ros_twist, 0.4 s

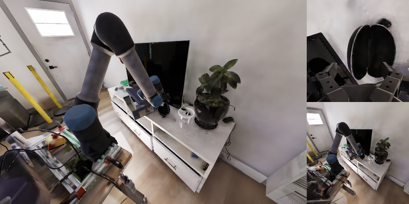R 571 -165 622, 38 -12 -92, -58 74 -34, 78. Camera -124 -470 1128, 72 44 -54, 48 -87 -7

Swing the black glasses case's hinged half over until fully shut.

twist: {linear: {x: 0.053, y: -0.017, z: -0.129}, angular: {x: -0.01, y: 0.02, z: -0.03}}
gripper: {position: 0.078}
